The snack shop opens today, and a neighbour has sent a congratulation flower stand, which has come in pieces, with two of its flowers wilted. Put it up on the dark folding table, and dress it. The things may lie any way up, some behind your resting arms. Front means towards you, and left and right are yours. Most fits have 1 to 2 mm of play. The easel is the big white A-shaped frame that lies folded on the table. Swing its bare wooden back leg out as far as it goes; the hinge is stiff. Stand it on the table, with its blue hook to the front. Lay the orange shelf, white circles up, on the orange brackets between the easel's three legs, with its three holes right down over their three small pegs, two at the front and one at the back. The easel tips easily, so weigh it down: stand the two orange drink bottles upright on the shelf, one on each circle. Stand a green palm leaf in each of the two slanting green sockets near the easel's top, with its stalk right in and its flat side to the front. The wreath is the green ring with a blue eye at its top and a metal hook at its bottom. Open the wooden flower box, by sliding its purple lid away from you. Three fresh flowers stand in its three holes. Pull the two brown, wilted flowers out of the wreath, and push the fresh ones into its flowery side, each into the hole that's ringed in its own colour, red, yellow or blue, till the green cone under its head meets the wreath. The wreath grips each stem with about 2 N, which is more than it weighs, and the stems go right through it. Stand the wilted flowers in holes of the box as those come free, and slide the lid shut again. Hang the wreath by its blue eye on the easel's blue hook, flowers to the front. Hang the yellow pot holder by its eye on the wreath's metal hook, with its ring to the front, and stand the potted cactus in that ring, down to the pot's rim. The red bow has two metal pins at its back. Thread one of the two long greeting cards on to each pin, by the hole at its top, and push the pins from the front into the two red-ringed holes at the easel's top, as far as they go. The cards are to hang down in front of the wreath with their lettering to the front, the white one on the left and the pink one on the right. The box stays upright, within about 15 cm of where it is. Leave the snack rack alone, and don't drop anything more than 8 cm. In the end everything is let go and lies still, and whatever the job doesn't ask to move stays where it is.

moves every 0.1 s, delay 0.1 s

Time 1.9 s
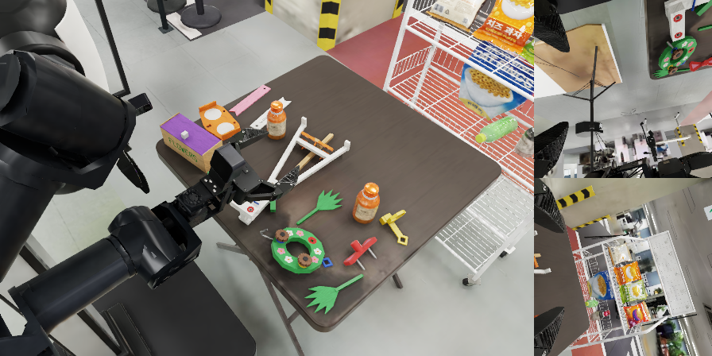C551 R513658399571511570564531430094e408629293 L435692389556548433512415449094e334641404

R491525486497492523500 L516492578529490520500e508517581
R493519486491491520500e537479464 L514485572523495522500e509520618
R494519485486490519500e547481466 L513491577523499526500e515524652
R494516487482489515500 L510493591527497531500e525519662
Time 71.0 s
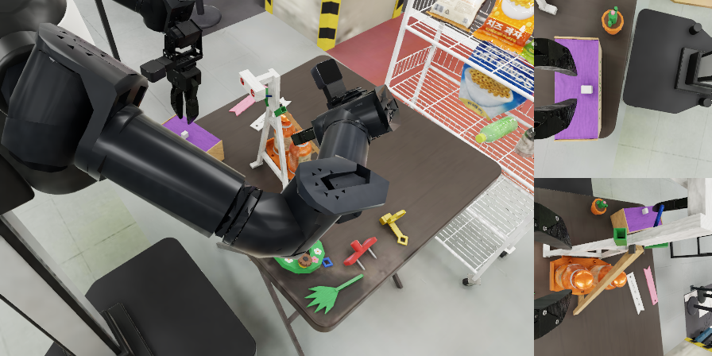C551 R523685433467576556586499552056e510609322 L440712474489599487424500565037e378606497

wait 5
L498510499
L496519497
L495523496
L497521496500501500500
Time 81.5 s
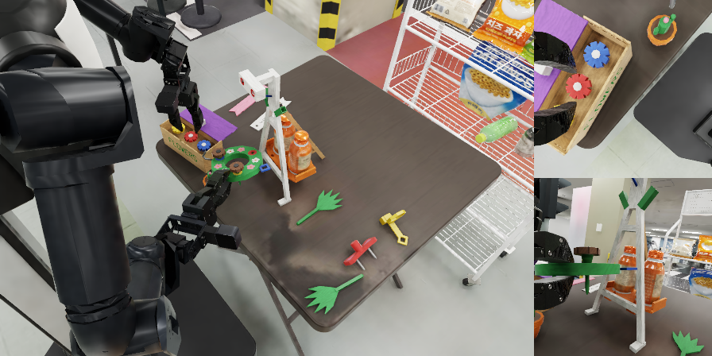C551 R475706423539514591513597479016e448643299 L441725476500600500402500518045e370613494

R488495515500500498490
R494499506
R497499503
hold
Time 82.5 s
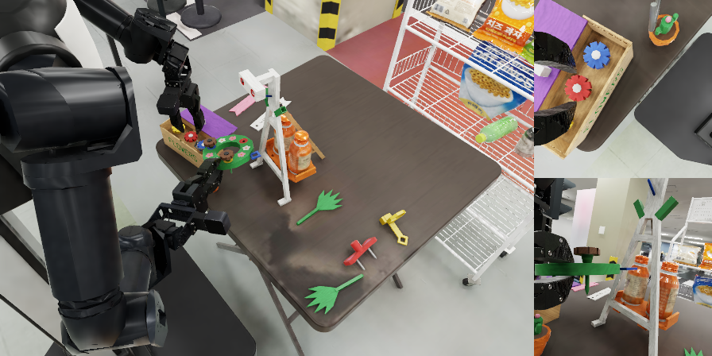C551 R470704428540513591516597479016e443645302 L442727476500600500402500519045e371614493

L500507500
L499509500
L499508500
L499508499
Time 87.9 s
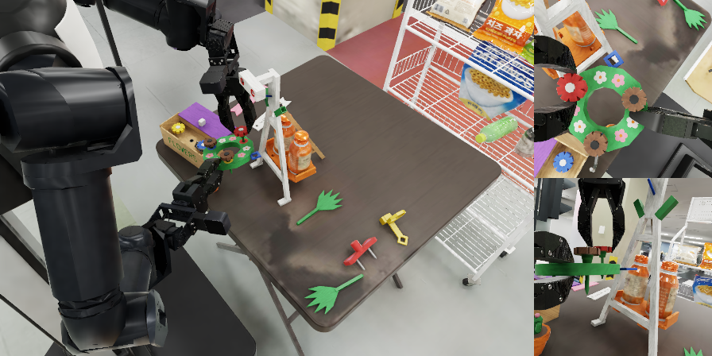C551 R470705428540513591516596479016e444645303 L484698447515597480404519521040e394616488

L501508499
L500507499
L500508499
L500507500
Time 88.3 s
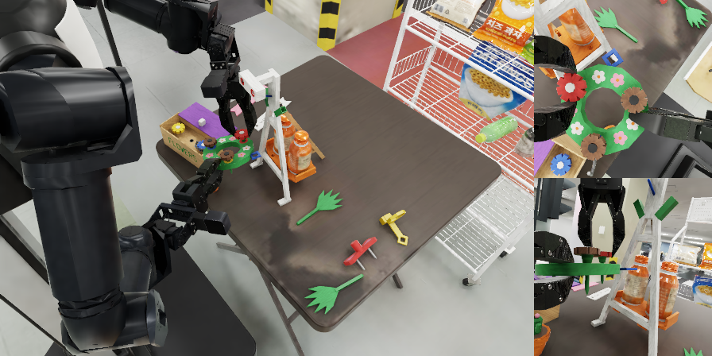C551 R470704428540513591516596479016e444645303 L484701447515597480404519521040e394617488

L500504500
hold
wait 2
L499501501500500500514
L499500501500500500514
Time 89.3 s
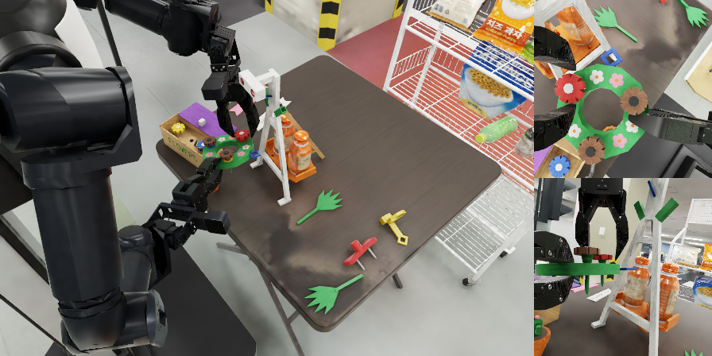C551 R470704429539512591516597480016e443645303 L484702447515597480404519521052e394617488

L494464507501501498496
L492461507502503495500
L486474499505507488500
L481489492509511483500
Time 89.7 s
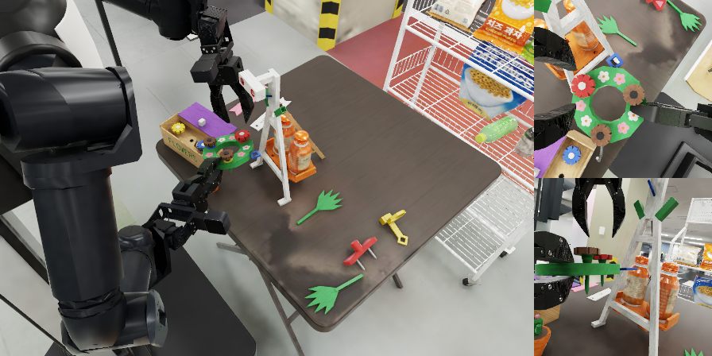C551 R470704428540512591516597480016e443645303 L481689449520596482406524524050e389613492

L477498469509514491500
L480498454509514499500
L490495454507511501500
L492496463506509502500e521511489
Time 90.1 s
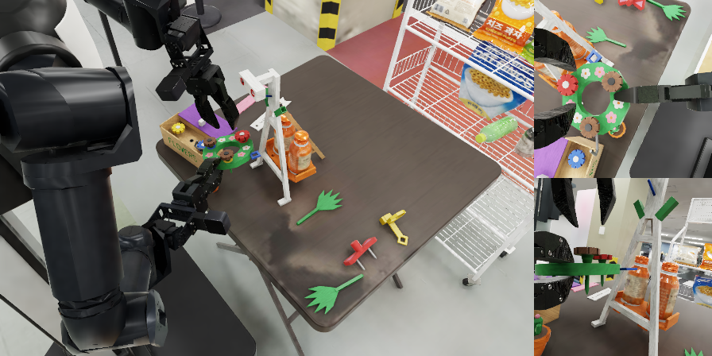C551 R470704428540513591516597480016e444645303 L474687438528596491415529543049e385614492

L495497475504506502500
L496498478502505502500
L497499490
L499499496
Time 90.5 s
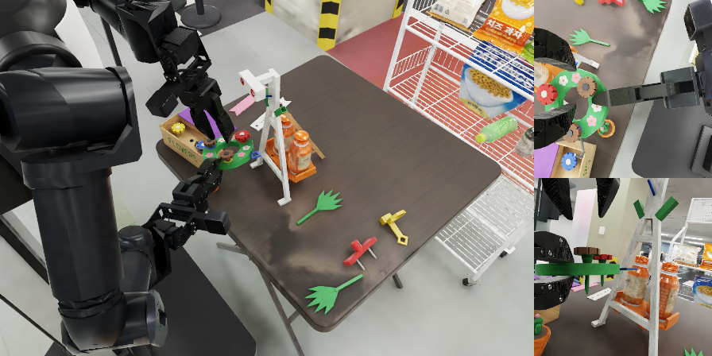C551 R470704428540513591516597480016e444645303 L472687428525597494418525552049e391617489

hold
hold
L501508500
L504518499
L504522499
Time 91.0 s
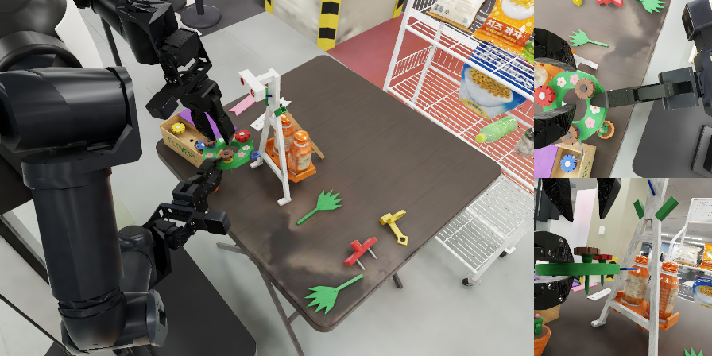C551 R470704428540513591516597480016e444645303 L473688428525597494418525552049e392617488

L503520499
L503517499
L503515498
L502513498
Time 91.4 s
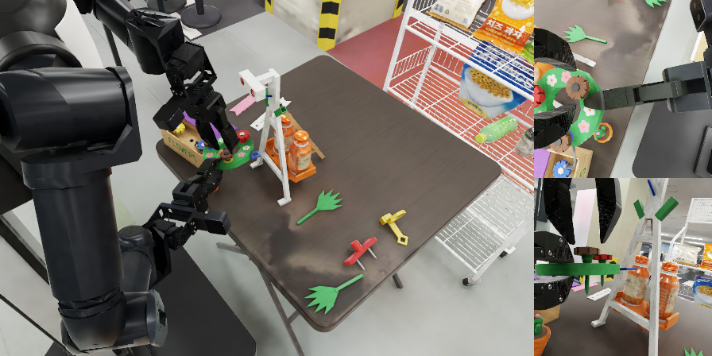C551 R470704428540513591516597480016e444645303 L475696428525597494418524552049e393619487

L502512499
L501508499500500500460
L500503499500500500460
L500501498500501500460
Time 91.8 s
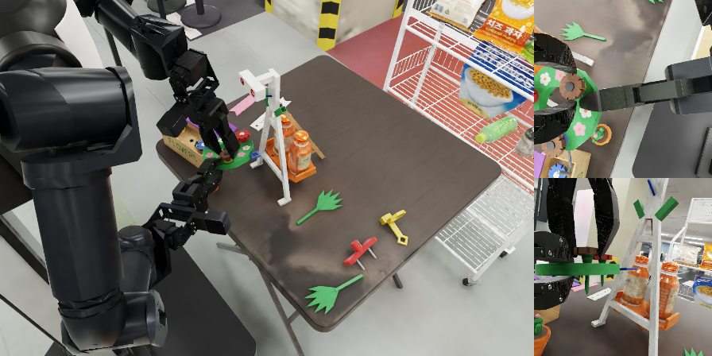C551 R470704428540513591516597480016e444645303 L475699428525597494418524552039e394621486

L500500499500501500466
L500500499500500500466
L500500499500500500466
L498491501
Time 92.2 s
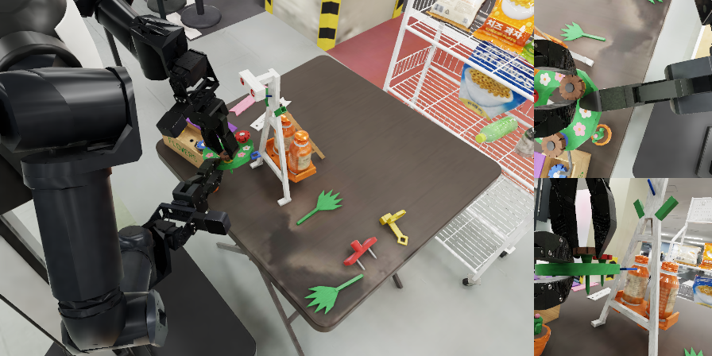C551 R470704428540513591516597479016e444645303 L475700428525597494418524552035e394620486

L497483503
L497476504
L497475504
L497475504
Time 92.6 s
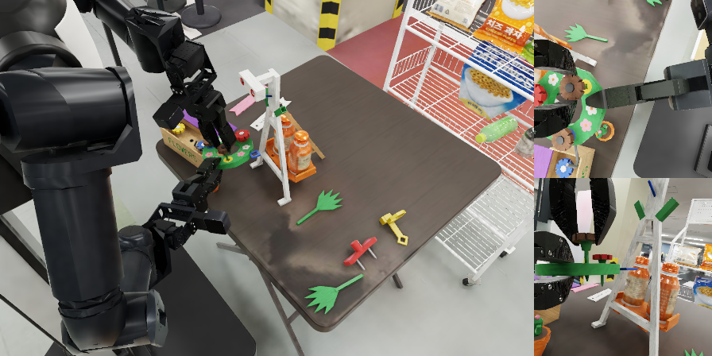C551 R470704429539512591516597480016e444645303 L474693429524597495418524553035e392618488

L496475505
L487476511501496502490
L479477517503493503490
L469486529504490505490
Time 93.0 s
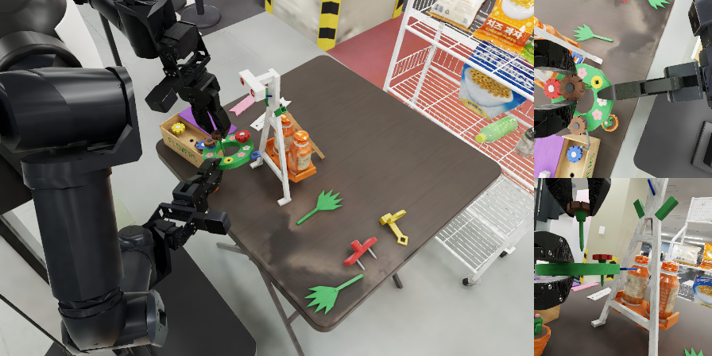C551 R470704428540513591516597479016e444645303 L470684433523597497416521550035e389615491

L462495541505488506490
L462511548506487507490
L465522547505489506490
L468533546505490506490
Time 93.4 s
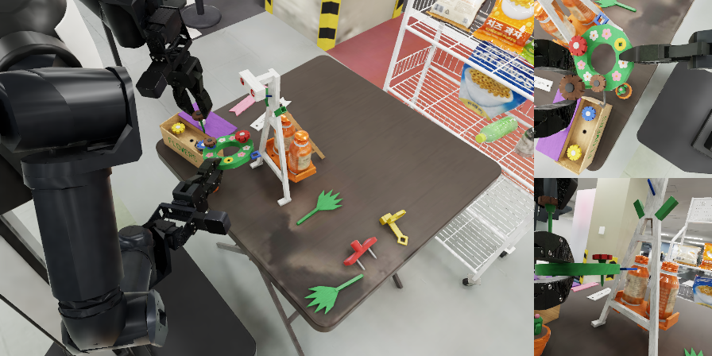C551 R470704428540513591516597480016e444645303 L456684449515599507408511536035e378611494

L472537548505490505490
L476541543504491504490
L478543543503492504490
L482540533502494504490
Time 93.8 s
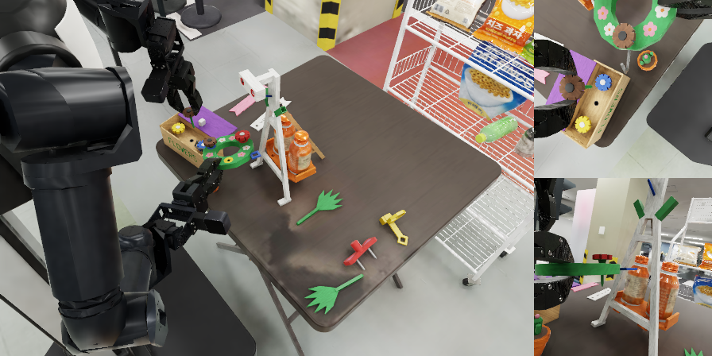C551 R470704428540513591516597480016e444645303 L446699468508599515403504524035e368611495

L485536528502495503490
L492534514501498502490
L495533507
L498527500
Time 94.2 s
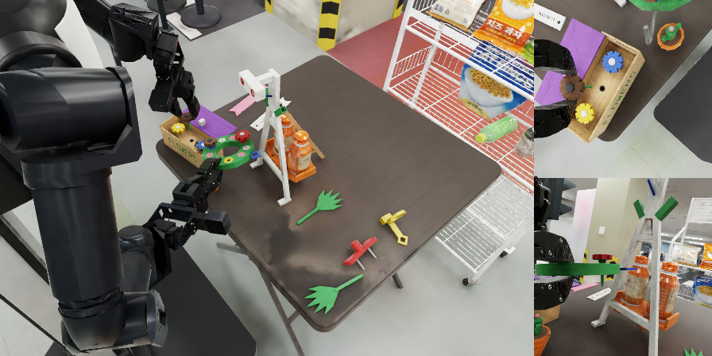C551 R470704428540513591516597480016e444645303 L442714477504598517402500519035e366613494

L498521500e501512493
L499511499e500509495
L500504499
hold
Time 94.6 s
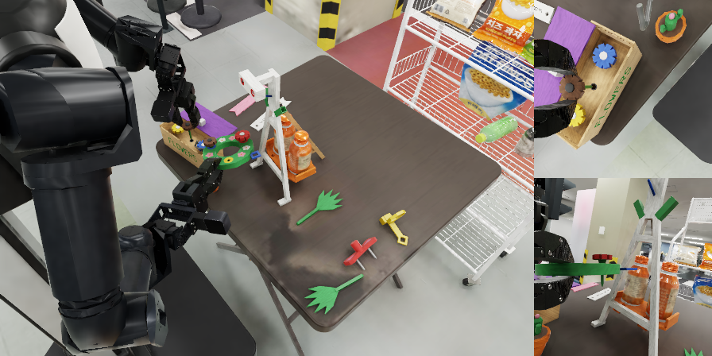C551 R470704428540513591516597480016e444645303 L441721477503598517402500519035e367617492

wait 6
L500500500500500501490
L499500501500500503490
L500503501
L501505501
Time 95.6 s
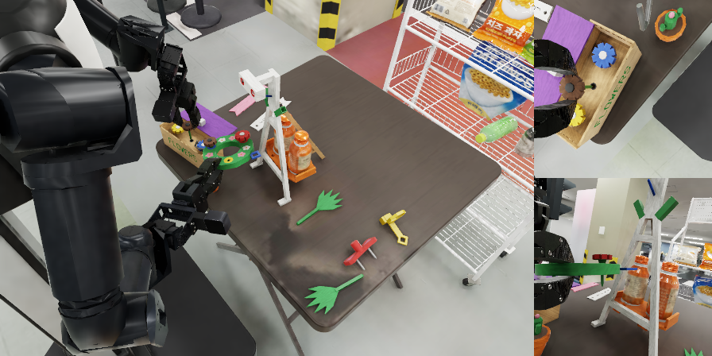C551 R470704428540513591516597480016e444645303 L441721477501599517402498519035e368617492

L500504500
L498505499
L498507500
L498506500
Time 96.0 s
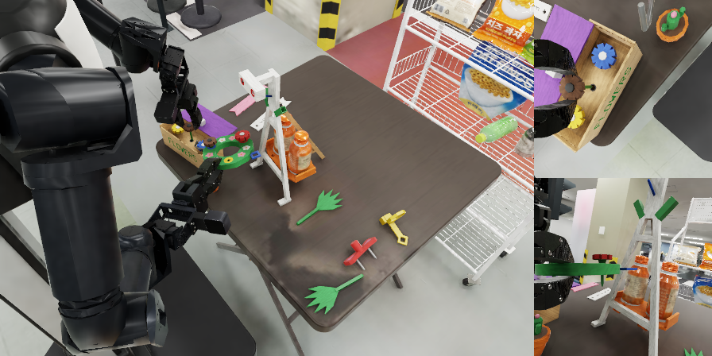C551 R470704428540513591516597480016e444645303 L442723477501599517402498519035e369618491

L499506500
L500507500
L499506500
L499506501
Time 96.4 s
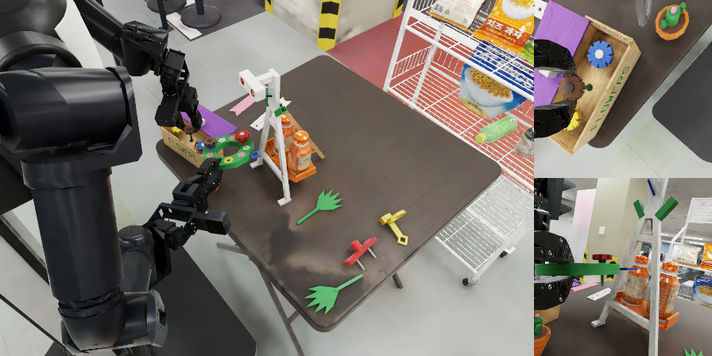C551 R470704428540513591516597480016e444645303 L442725477501599517402497519035e370619491

L499507501
L499505500
L499505500
L499507500
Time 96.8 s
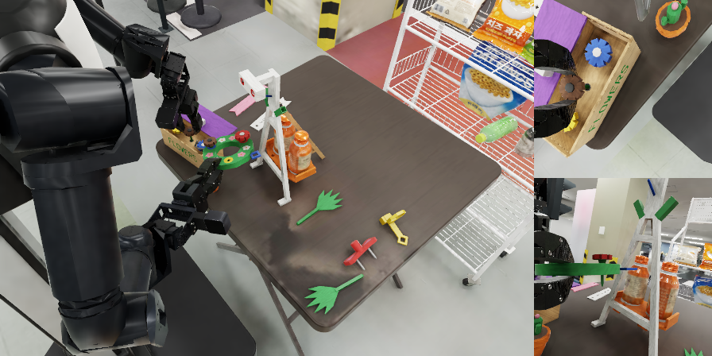C551 R470704428540513591516597480016e444645303 L441727477501599517402497519035e370620490

L499506501
L499506501
L499507500
L499505500
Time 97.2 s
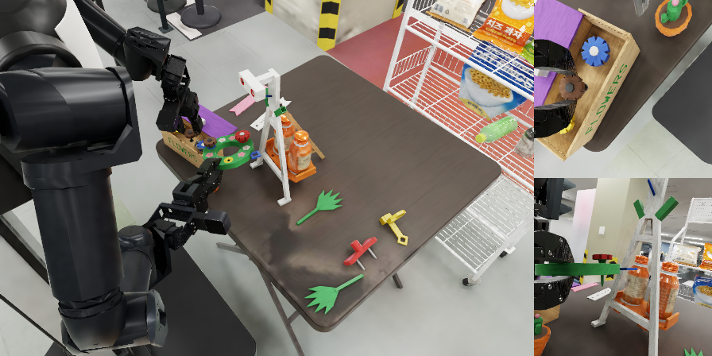C551 R470704428540513591516597480016e444645303 L441730477501599517402497519035e371620490

L499502500
hold
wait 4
L500500500500500500514
L500499500500500500509
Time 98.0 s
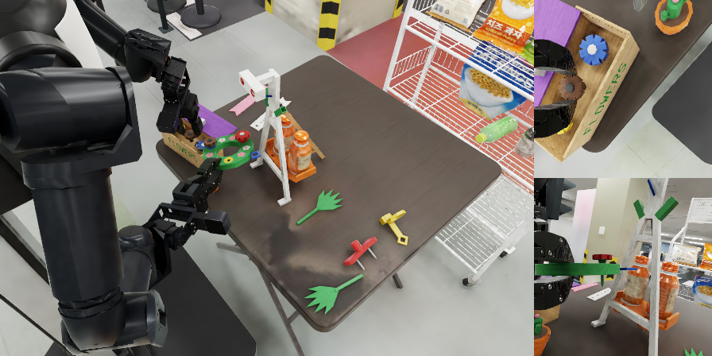C551 R470704428540513591516597480016e444645303 L441730477501599517402497519035e371621490

L500499500500500500507
hold
L500488498
L500477496
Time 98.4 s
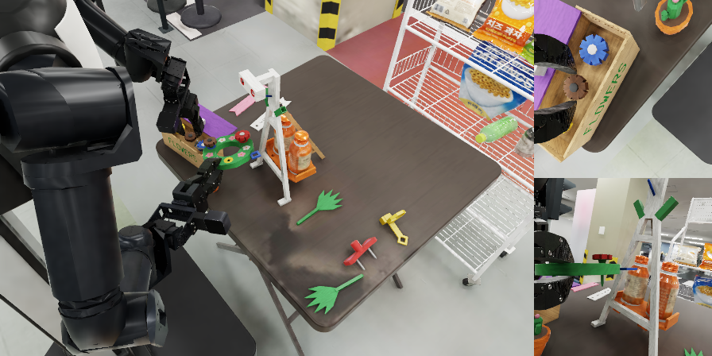C551 R470704428540513591516597480016e444645303 L441730477500599517402497519042e371620490

L498467499500498499506
L495463501500496498506
L483479513500491498505
L473496523500487498500
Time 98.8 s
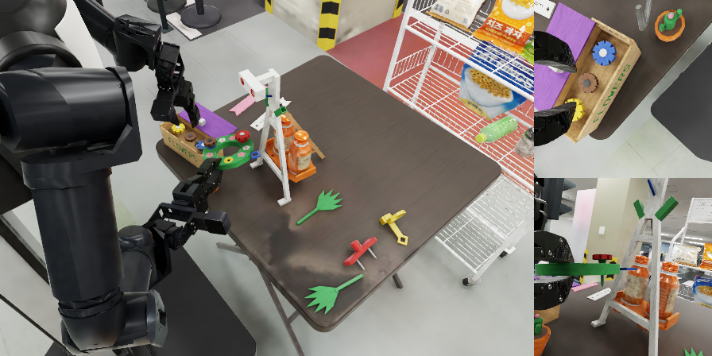C551 R470704428540513591516597480016e444645303 L439718477501599517401498515046e366616492

L472512522500489499500
L483517513500493499500
L492518507500497500500
L496516506
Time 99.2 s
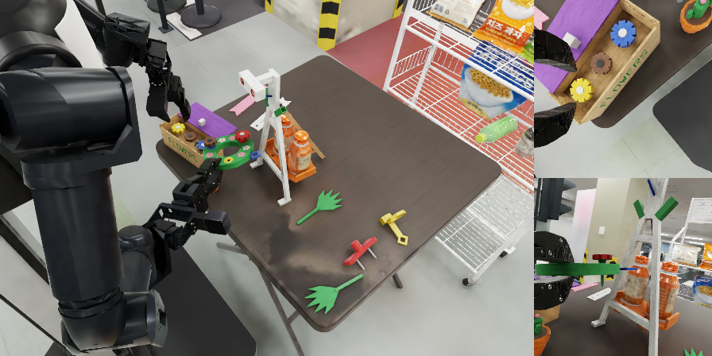C551 R470704428540513591516597480016e444645303 L431722484501598517400501502048e359615492

L500509501
L499504499
hold
hold
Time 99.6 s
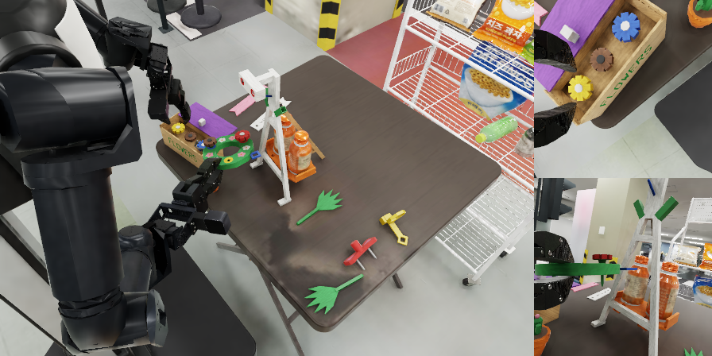C551 R470704428540513591516597480016e444645303 L431725485501598518400500502048e360616492

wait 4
L500504500
L500508501
L499506501
L499505501
L500506501
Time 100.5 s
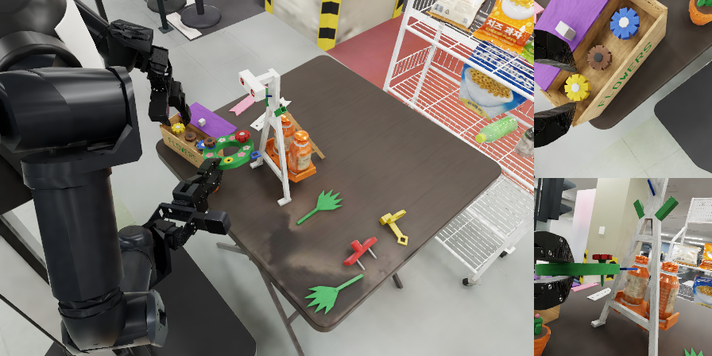C551 R470704428540513591516597480016e444645303 L431728485501598518400500502048e360617491

L499508501
L499509501
L499508502
L499507502
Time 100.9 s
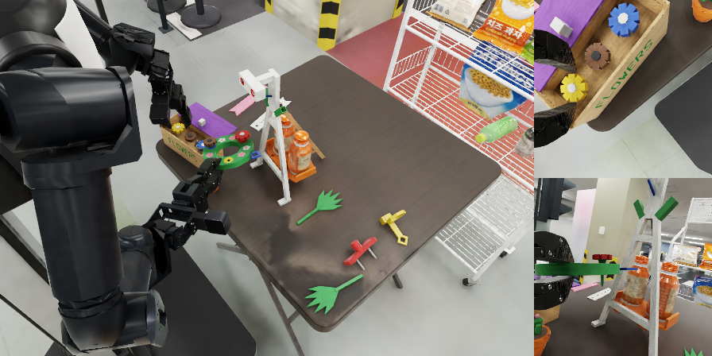C551 R470704428540513591516597480016e444645303 L431731486501598517400500502048e361618491

L499504501
L500502500
L500501500500500500460
L500501500500500500460
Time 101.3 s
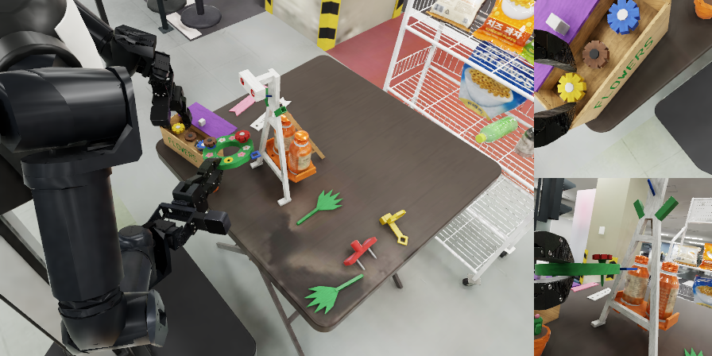C551 R470704428540513591516597480016e444645303 L430732486501598517400500502045e362618490

L500500500500500500460
L499500500500500500462
L499500500500500500462
L500500500500500500462
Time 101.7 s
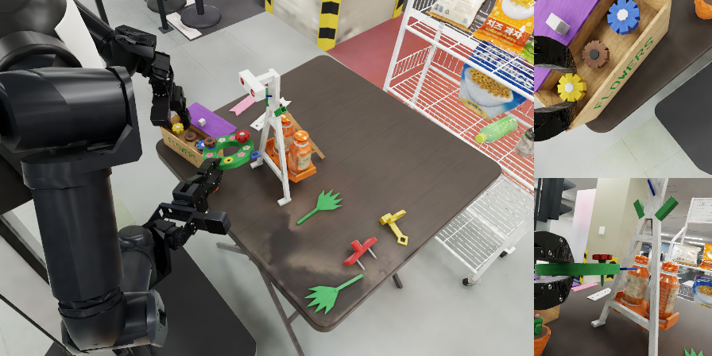C551 R470704428540513591516597480016e444645303 L431732486501598517400500502040e361618491

L500486500
L499472500
L501458502
L502453502
L509453494500501499490
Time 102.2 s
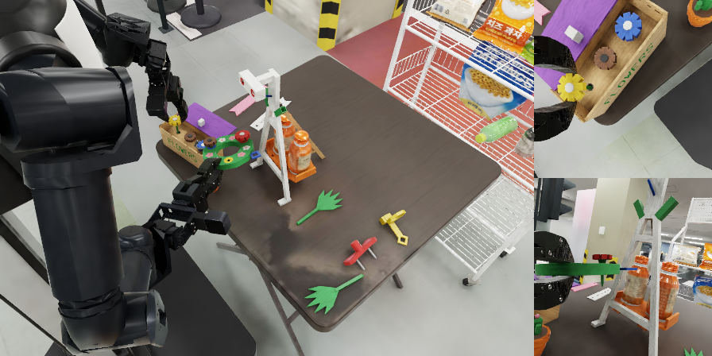C551 R470704428540513591516597480016e444645303 L430721486500599517400499502040e358614493

L515455486499502498490
L526459471498505496490
L532461463498507495490
L537463455497508495490
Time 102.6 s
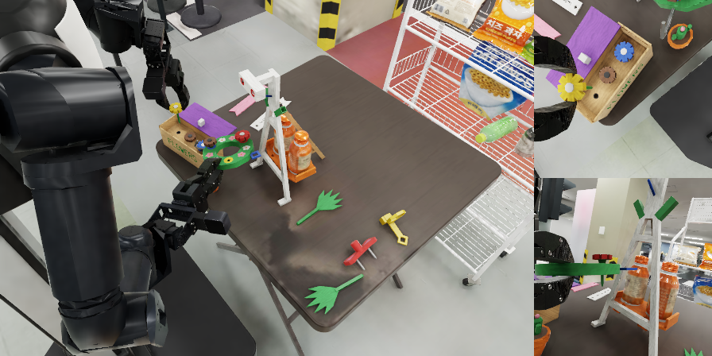C551 R470704428540513591516597480016e444645303 L436704478503599515400502506040e359610494

L536462457497507495490
L537463457496508495490e528511496
L537464456496508495490e532511495
L539472454496509494490
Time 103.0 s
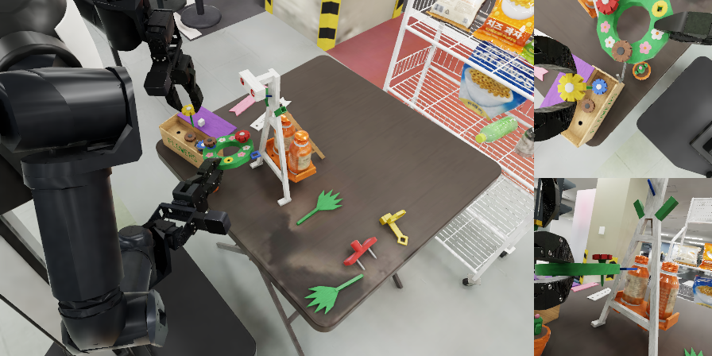C551 R470704428540513591516597480016e444645303 L450690459509599509402508517040e370613494

L540477452495511494490
L538485454495512494490
L537489457495511494490
L529499466496508495490
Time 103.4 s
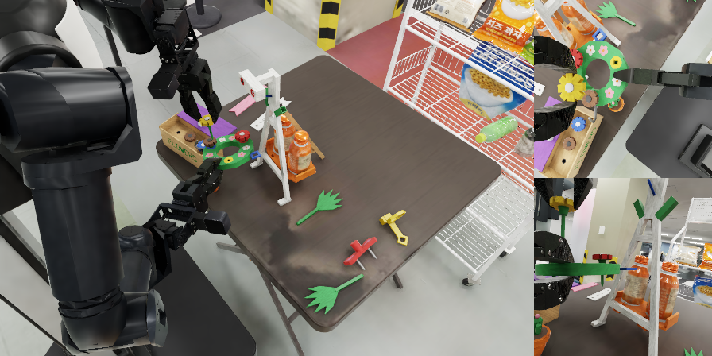C551 R470704428540513591516597480016e444645303 L465682440518598500407517531040e384618490

L524506474498506496490
L512513486499503499490
L505516493
L501511500
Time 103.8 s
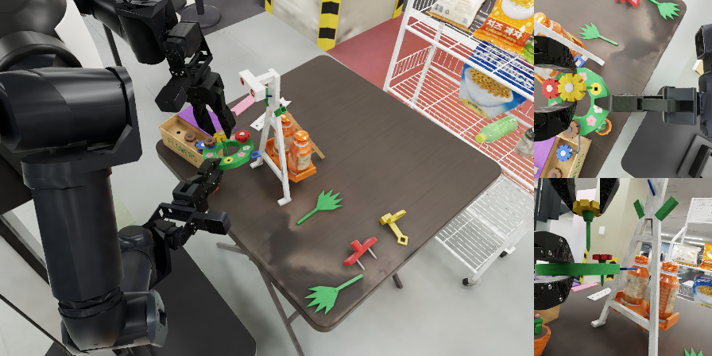C551 R470704428540513591516597480016e444645303 L473685430522597495410523537040e391620486

L500504500
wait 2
L501500501
L501502501
L501504500
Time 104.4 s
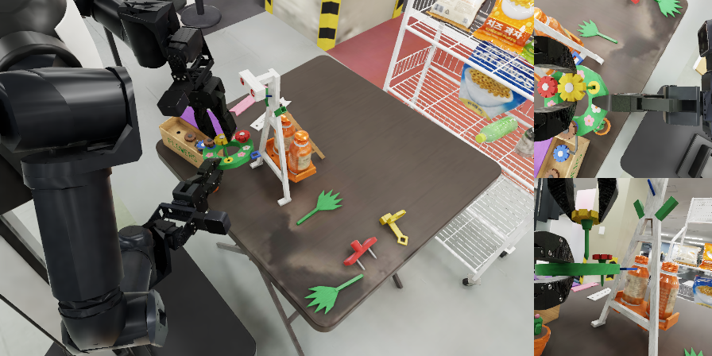C551 R470704428540513591516597480016e444645303 L473687430522597495410522537040e391621486

L501506498
L501505498
L501506499
L501507499
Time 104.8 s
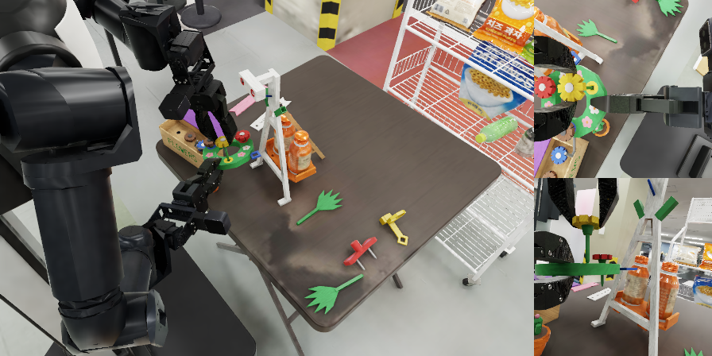C551 R470704428540513591516597480016e444645303 L474689430522597495410522537040e392622485

L500506499
L500506499
L501506499
L501506499
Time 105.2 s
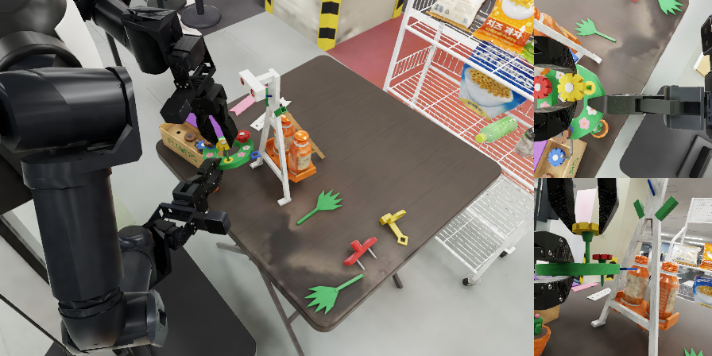C551 R470704428540513591516597480016e444645303 L474692429522597495410522537040e392623485

L501506500
L501507500
L501506500
L501507500
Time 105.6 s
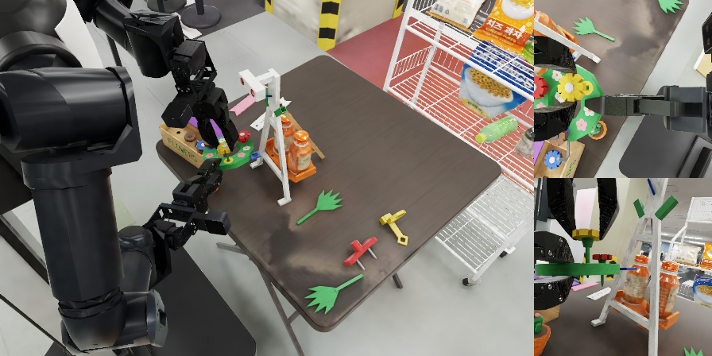C551 R470705428540513591516597479016e444645303 L475694428522597495410522537040e392624484

L501507500
L501506500
L501506500
L501507500
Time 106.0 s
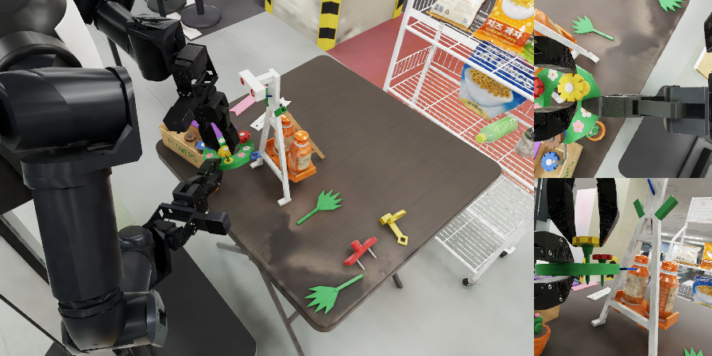C551 R470705428540513591516596479016e444645303 L475696428522597495410522537040e393624483

L501507500
L501507500
L501507500
L501505501
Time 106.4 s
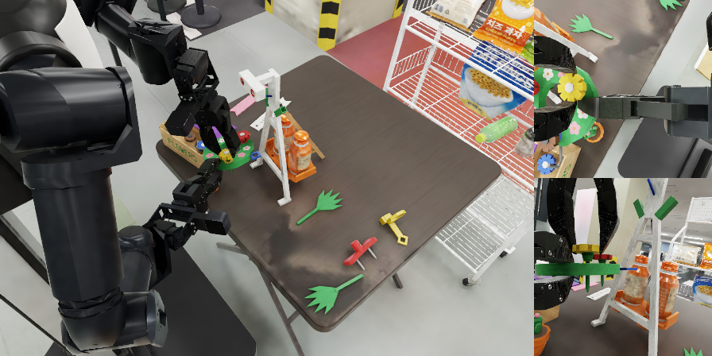C551 R470704428540513591516597479016e444645303 L475699427522597495410522537040e393625482

L500503501
L500502501
L500502501
L500502501
L499501502
L499501502
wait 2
L499501501500500500514
L499501501500500500514
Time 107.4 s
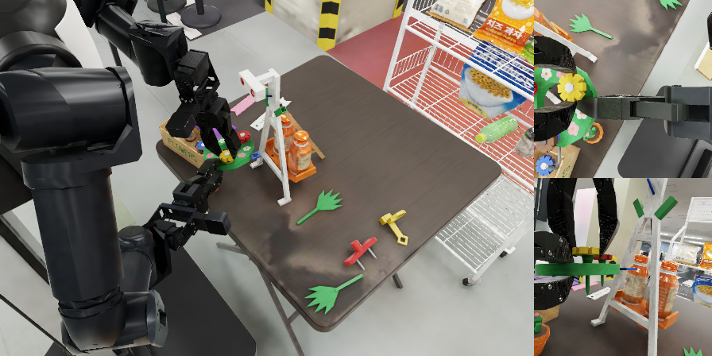C551 R470705428540513591516596479016e444645303 L476699427522597495410522537040e393626482

L499500501500500500512
R501502499 L499500501500500501506
R501502499 L497488502
L495477503
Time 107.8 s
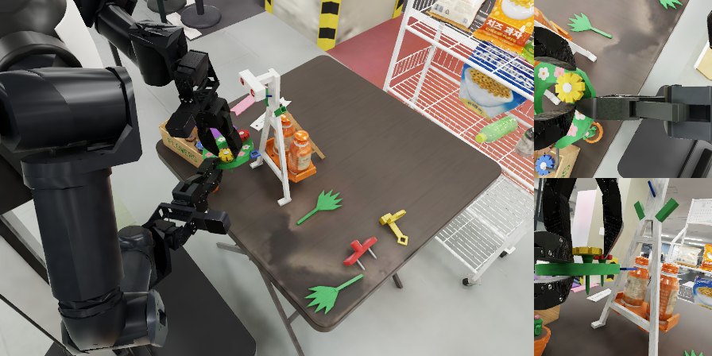C551 R470704429539512591517597480016e444645303 L475699427521598495410522538051e393625482

R501502499 L493466506499497499500
R501502499 L488464510499495500500
L481482522498488502500
L477500532497482503500
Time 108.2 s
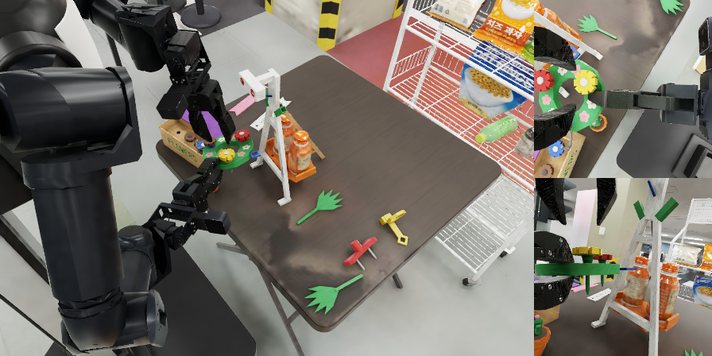C551 R470704429539512591516597480016e444645303 L471688431521598495408521531051e389622486

L475511532497483504500
L480509525498486503500
L486506518498489502500
L489505513498492501500
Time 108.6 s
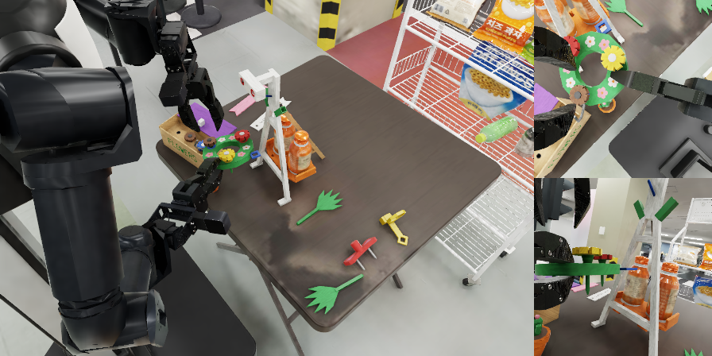C551 R470704428540512591516597480016e444645303 L462691442517598496402518509051e379622488

L495502507499496501500
L498500502
hold
L501498501
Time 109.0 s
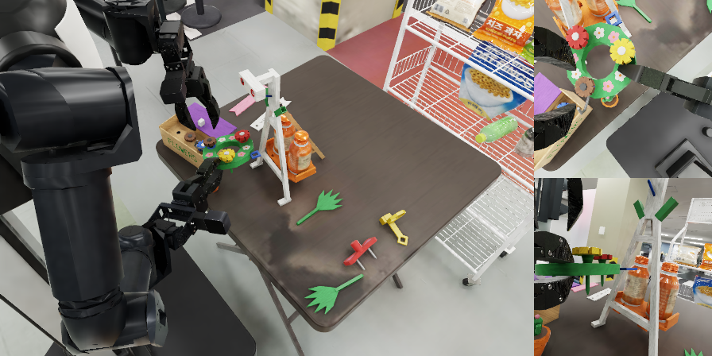C551 R470704428540512591516597480016e444645303 L460692445516599496401516504051e376622488

L501498501
L501498500
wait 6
L502509500
L503518499501499499500
L501523499
L500522497
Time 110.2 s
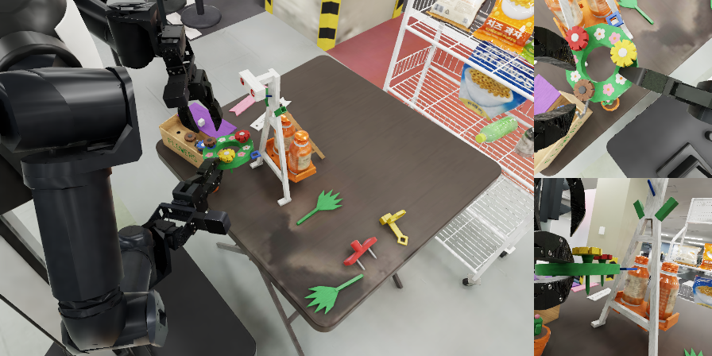C551 R470704428540513591516597480016e444645303 L461696445518598497402518503051e377623487

L501518499
L501516499
L501514500
L500513499
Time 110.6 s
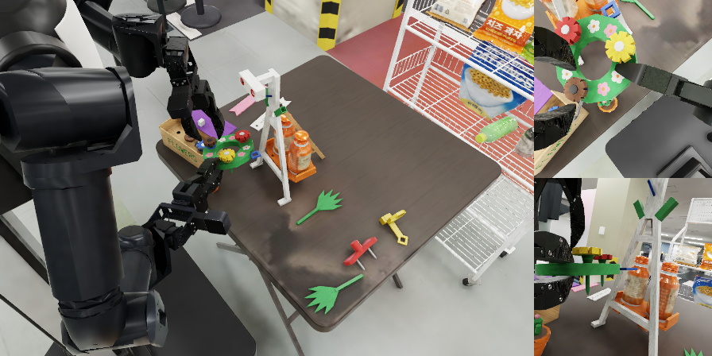C551 R470704428540513591516597480016e444645303 L463702445518598497402518503051e378626486

L499509499500500501460
L498505499500500501460
L498503500500500501460
L498502500500500501466
